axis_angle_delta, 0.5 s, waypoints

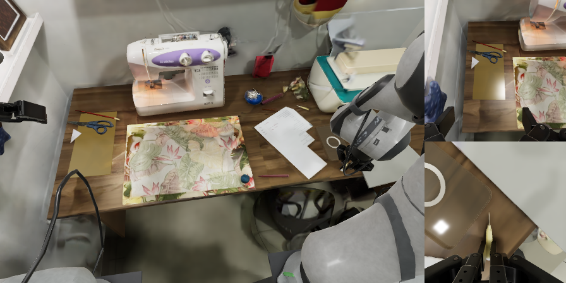R 331 -564 15, -1 0 -100, -77 -64 1, 9. L 352 354 392, 48 -2 -88, -2 -100 1, 88. Camera -18 6 817, 54 -9 -84, -13 -99 3

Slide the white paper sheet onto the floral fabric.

right position: 0.0 0.1 0.2; rotation: -0.05 -0.97 -0.25 0.5; gripper: 2.4
